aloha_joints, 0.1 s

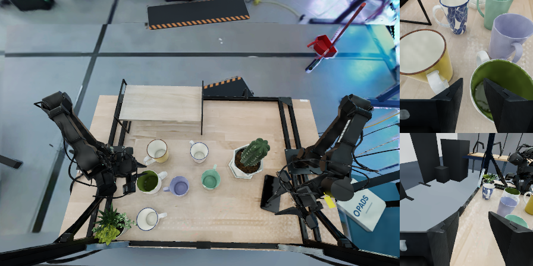R joints 61 51 34 -3 35 8, -217 -227 268, -39 87 -30, 90 43 6, 40. L joints -53 51 25 -41 -43 -56, -73 263 119, 17 -71 -69, -98 -21 -3, 27. Camera -253 21 932, 41 0 -91, 2 -100 0
[-0.928, 0.896, 0.441, -0.717, -0.750, -0.985, 0.33, 1.058, 0.896, 0.595, -0.056, 0.610, 0.147, 0.50]

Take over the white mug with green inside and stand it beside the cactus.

[-0.916, 0.913, 0.411, -0.665, -0.743, -0.959, 0.35, 1.056, 0.894, 0.585, -0.046, 0.606, 0.136, 0.50]
